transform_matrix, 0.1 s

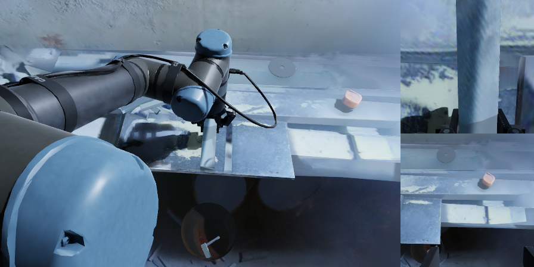R 379 -360 421, 47 -1 -88, -1 -100 1, 88. L 533 5 63, 0 1 -100, -3 -100 -1, 41. Camera 73 -2 762, 53 4 -85, 5 -100 -2
right matrix: 0.882 -0.009 0.471 0.379 -0.003 -1.000 -0.013 -0.360 0.471 0.011 -0.882 0.421; gripper: 0.088
left matrix: 0.999 -0.034 -0.001 0.533 -0.034 -0.999 0.005 0.005 -0.002 -0.005 -1.000 0.063; gripper: 0.041

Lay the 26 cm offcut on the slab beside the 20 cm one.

right matrix: 0.882 -0.008 0.471 0.379 -0.003 -1.000 -0.013 -0.360 0.471 0.011 -0.882 0.421
left matrix: 0.999 -0.034 0.006 0.533 -0.034 -0.999 0.006 0.006 0.006 -0.007 -1.000 0.055; gripper: 0.001
